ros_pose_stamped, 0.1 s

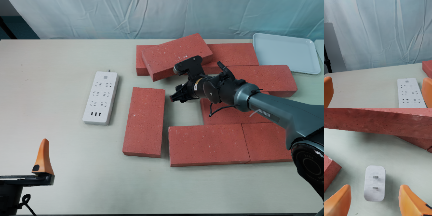R 436 -85 74, 51 23 -83, 42 -91 1, 58. L 186 304 247, 100 3 3, 4 -99 -16, 100. Camera 64 3 647, 46 0 -89, -1 -100 0
right_pose: {position: {x: 0.4355, y: -0.0849, z: 0.0740}, orientation: {x: -0.933, y: -0.209, z: -0.287, w: 0.058}}
right_gripper: {position: 0.0578}
left_pose: {position: {x: 0.1864, y: 0.3040, z: 0.2469}, orientation: {x: -0.695, y: 0.045, z: -0.714, w: 0.068}}
left_gripper: {position: 0.0998}

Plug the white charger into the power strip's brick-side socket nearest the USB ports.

right_pose: {position: {x: 0.4461, y: -0.0792, z: 0.0597}, orientation: {x: -0.931, y: -0.202, z: -0.297, w: 0.062}}
right_gripper: {position: 0.0574}
